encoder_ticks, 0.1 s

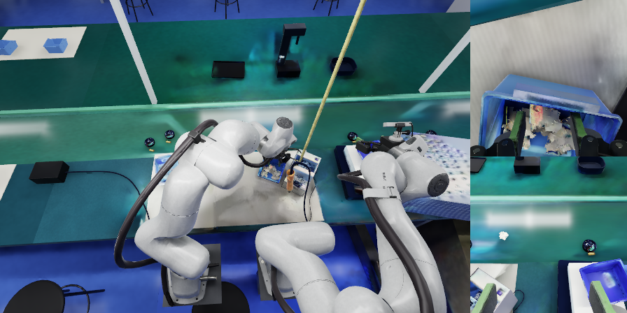R joints 3 -57 -57 -152 -1 154 -53, 352 -546 390, 84 1 -55, 1 -100 0, 86. L joints -31 33 -13 -109 12 142 -38, 458 -237 46, 1 -1 -100, -19 -98 0, 44. Camera -178 6 1176, 52 -3 -85, -6 -100 0
2081,1404,1396,313,2034,3800,1443,86,1694,2422,1903,805,2181,3659,1615,44

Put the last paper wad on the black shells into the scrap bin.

2081,1404,1396,313,2034,3800,1443,86,1702,2339,1893,782,2143,3594,1569,44
